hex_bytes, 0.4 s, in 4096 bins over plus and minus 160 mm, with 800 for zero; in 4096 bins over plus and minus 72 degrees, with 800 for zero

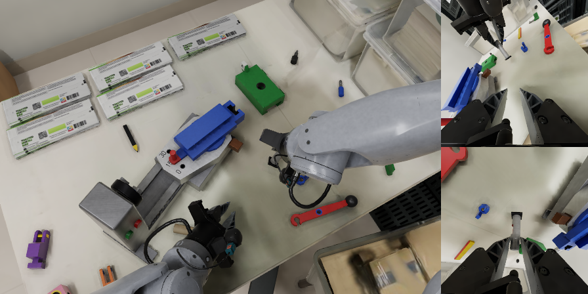R 140 720 369, -8 88 46, -93 -24 29, 18. L 14 749 239, 40 54 74, 44 60 -67, 22. Camera 809, 0 89 46, 100 0 0

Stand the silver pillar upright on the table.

69983F8AF80B6F36A2FFF800800800800800800B88
